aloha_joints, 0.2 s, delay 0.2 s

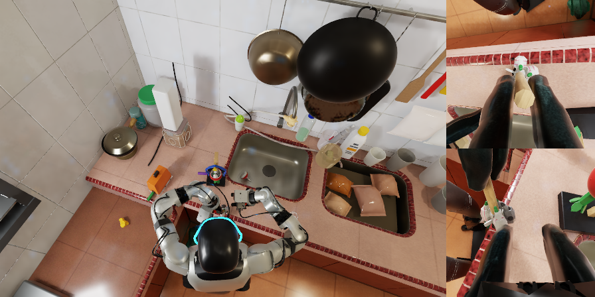R joints -35 -60 29 -16 27 22 58, 272 -69 109, 17 74 -65, 97 -2 24, 27. L joints -85 39 -71 2 13 -58 -67, 227 1 101, -4 -29 -96, 52 81 -27, 12. Camera -105 -2 1131, 54 -2 -84, -1 -100 2
[-1.483, 0.672, -1.238, 0.038, 0.224, -1.009, -1.175, 0.16, -0.617, -1.052, 0.510, -0.271, 0.463, 0.381, 1.012, 0.37]

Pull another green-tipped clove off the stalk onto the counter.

[-1.530, 0.565, -1.239, 0.129, 0.348, -1.128, -1.175, 0.00, -0.613, -1.048, 0.565, -0.164, 0.366, 0.186, 1.106, 0.36]
